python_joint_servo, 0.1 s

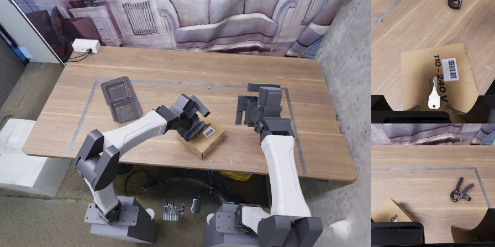R joints 1 71 71 -41 0 0, 334 -247 230, 75 0 -66, 1 -100 1, 74. L joints -38 102 78 -31 7 10, 325 -25 101, 36 -44 -82, -78 -63 0, 51. Camera -108 -33 904, 51 2 -86, 6 -100 1
right.servo_j([0.012, 1.242, 1.243, -0.721, 0.005, 0.000])
right.gripper.move(0.074)
left.servo_j([-0.669, 1.782, 1.357, -0.545, 0.123, 0.178])
left.gripper.move(0.051)

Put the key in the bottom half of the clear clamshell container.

left.servo_j([-0.673, 1.796, 1.345, -0.498, 0.150, 0.210])
left.gripper.move(0.052)
